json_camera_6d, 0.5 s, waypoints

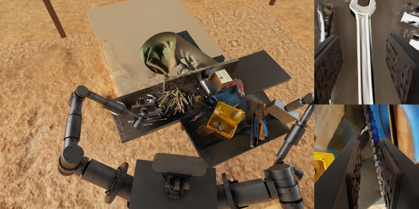R 672 88 1238, -22 40 89, 83 55 -4, 12. L -104 1 1440, -11 -19 97, 99 -15 8, 35. Camera 1240, 0 -53 -85
{"right": {"position": [0.672, 0.088, 1.238], "rotation": [0.506, -0.733, 0.454, 0.833, 0.552, -0.036], "gripper": 0.012}, "left": {"position": [-0.104, 0.001, 1.440], "rotation": [-0.127, -0.970, -0.207, 0.986, -0.146, 0.082], "gripper": 0.035}}

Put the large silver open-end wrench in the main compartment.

{"right": {"position": [0.674, 0.087, 1.237], "rotation": [0.507, -0.735, 0.449, 0.833, 0.551, -0.039], "gripper": 0.012}, "left": {"position": [-0.104, 0.002, 1.442], "rotation": [-0.124, -0.970, -0.210, 0.986, -0.144, 0.083], "gripper": 0.018}}
